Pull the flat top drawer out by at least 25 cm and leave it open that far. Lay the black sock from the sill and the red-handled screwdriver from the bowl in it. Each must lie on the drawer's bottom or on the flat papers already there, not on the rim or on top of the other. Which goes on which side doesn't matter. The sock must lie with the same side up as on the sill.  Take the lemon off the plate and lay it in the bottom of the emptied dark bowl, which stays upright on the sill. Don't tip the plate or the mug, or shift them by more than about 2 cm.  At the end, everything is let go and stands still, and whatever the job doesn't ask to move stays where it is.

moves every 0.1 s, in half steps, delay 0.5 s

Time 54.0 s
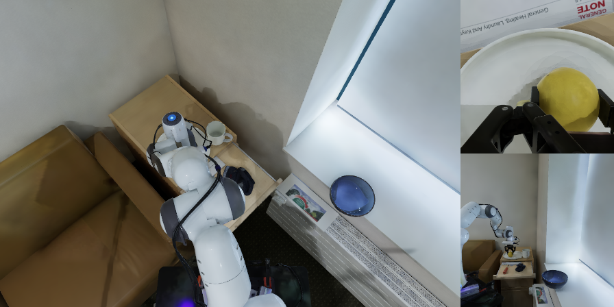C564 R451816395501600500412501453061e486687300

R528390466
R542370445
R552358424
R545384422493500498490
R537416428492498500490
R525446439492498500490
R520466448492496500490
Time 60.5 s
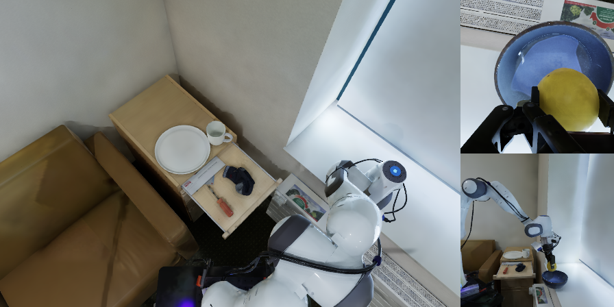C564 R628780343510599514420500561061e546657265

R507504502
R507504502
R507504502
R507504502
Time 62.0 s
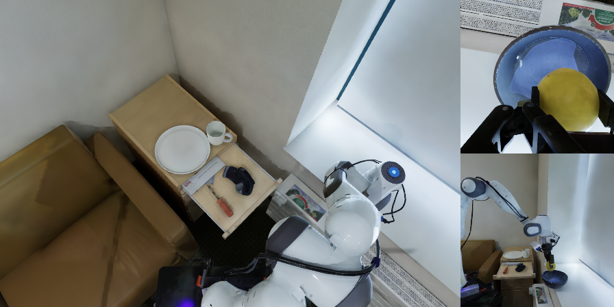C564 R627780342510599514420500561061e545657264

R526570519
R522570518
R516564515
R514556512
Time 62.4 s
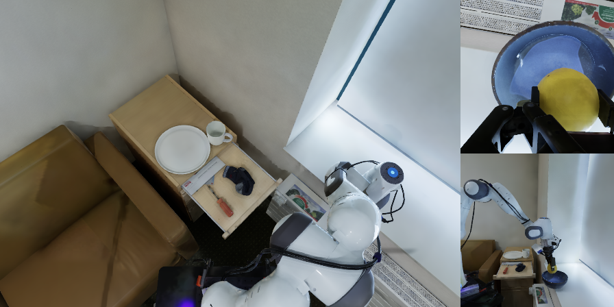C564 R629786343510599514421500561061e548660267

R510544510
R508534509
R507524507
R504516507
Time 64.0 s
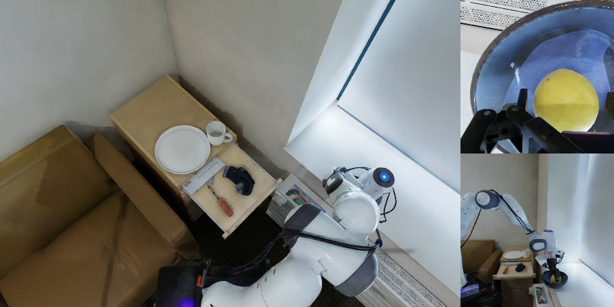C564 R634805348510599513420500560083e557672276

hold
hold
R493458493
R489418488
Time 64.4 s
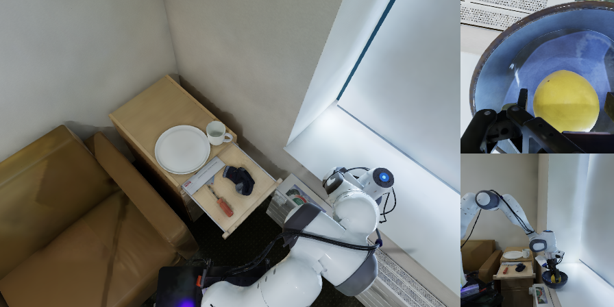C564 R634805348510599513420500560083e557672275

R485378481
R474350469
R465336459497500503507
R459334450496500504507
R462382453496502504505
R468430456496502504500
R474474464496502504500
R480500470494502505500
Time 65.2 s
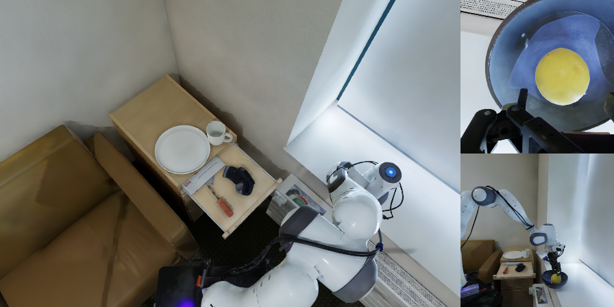C564 R635791349512598515420501560083e553666272

R484504474494502505500
R487500477496502504500
R491496481
R493492487
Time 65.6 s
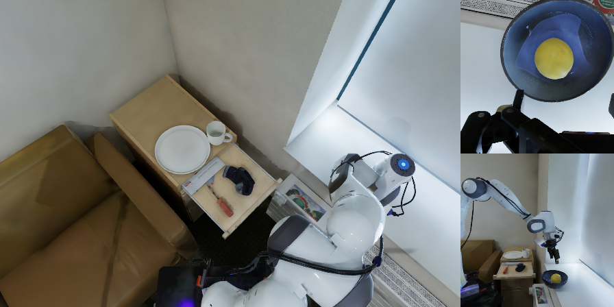C564 R632773347512598516420500560089e546657265

R495492491
R496492496
R499496499
hold
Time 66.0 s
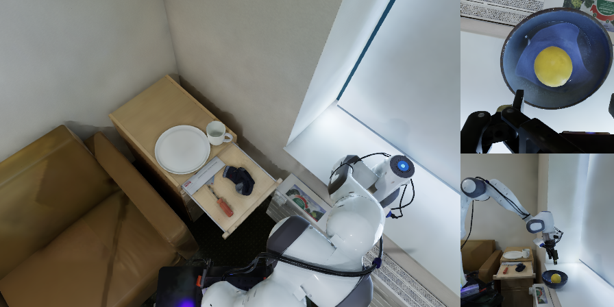C564 R631774344510598514420500560089e545657264

hold
hold
hold
hold
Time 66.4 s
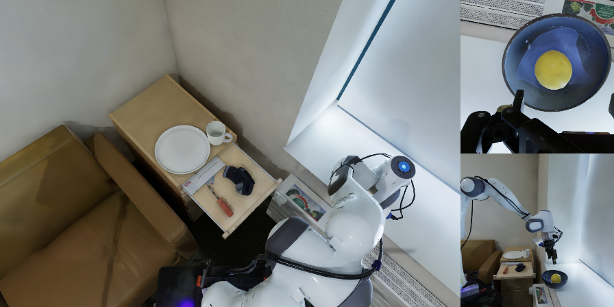C564 R630773343510599514420500560089e545656263

hold
hold
hold
hold
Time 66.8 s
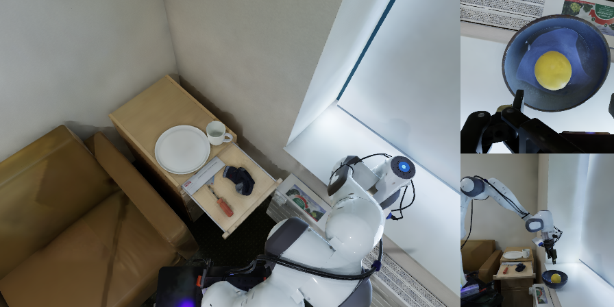C564 R630773343510599514420500560089e544656263

hold
hold
hold
hold
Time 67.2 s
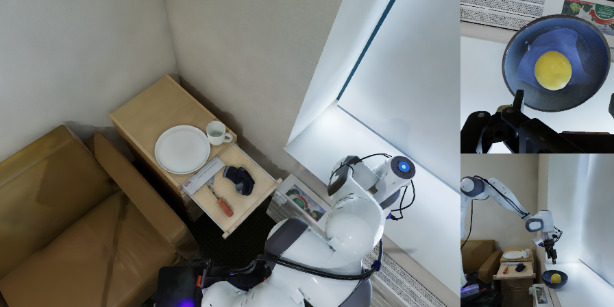C564 R630773343510599514420499560089e544656263

hold
hold
hold
hold
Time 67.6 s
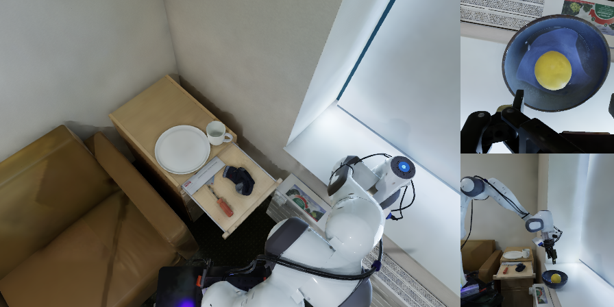C564 R630773343510599514420499561089e544656263

done
